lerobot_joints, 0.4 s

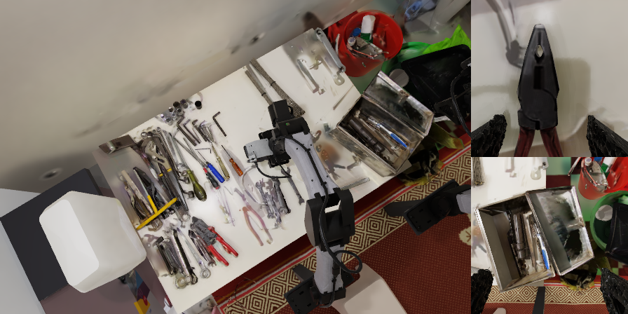R joints -13 78 98 -85 -6 -12, 274 -272 306, 44 1 -90, 0 -100 -1, 94. L joints -18 132 105 -62 -12 -94, 436 132 22, 7 20 -98, 97 -25 2, 69. Camera 316 335 1032, 16 -10 -98, -53 -85 0
{"right_j1.pos": -13.1, "right_j2.pos": 77.5, "right_j3.pos": 97.9, "right_j4.pos": -84.8, "right_j5.pos": -6.1, "right_j6.pos": -11.8, "right_grip.pos": 100, "left_j1.pos": -17.5, "left_j2.pos": 132.1, "left_j3.pos": 104.6, "left_j4.pos": -61.8, "left_j5.pos": -11.8, "left_j6.pos": -93.6, "left_grip.pos": 73}

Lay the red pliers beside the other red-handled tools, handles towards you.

{"right_j1.pos": -13.1, "right_j2.pos": 77.5, "right_j3.pos": 97.9, "right_j4.pos": -84.8, "right_j5.pos": -6.1, "right_j6.pos": -11.8, "right_grip.pos": 100, "left_j1.pos": -17.0, "left_j2.pos": 132.4, "left_j3.pos": 103.8, "left_j4.pos": -62.3, "left_j5.pos": -11.7, "left_j6.pos": -93.6, "left_grip.pos": 73}
